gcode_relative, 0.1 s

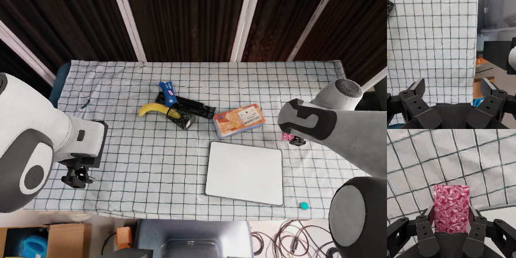R 551 -388 64, 1 1 -100, -97 25 0, 52. L 331 249 313, 0 -1 -100, -100 -2 0, 85. Camera 203 -23 857, 40 4 -92, 7 -100 -1

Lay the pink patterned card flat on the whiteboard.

T1 G91 G1 X-21.7 Y15.4 Z0.0 A0.0 B0.0 C0.0 S12.0
